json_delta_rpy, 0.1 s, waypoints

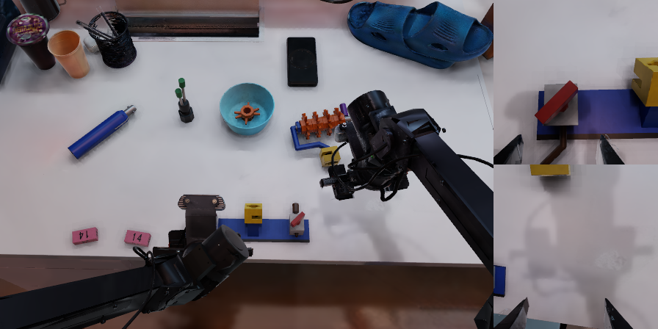R 358 -172 100, 14 4 -99, 23 -97 0, 53. L 273 104 47, 64 2 -77, 3 -100 0, 50. Camera 17 -3 843, 46 5 -89, 5 -100 -3

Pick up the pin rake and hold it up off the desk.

{"right": {"position": {"x": 1.0, "y": 0.6, "z": 0.0}, "rotation": {"roll": 0.6, "pitch": 0.2, "yaw": -0.2}}, "left": {"position": {"x": 7.1, "y": 0.3, "z": -7.4}, "rotation": {"roll": 0.2, "pitch": -0.2, "yaw": -0.1}, "grip": 0.60}}
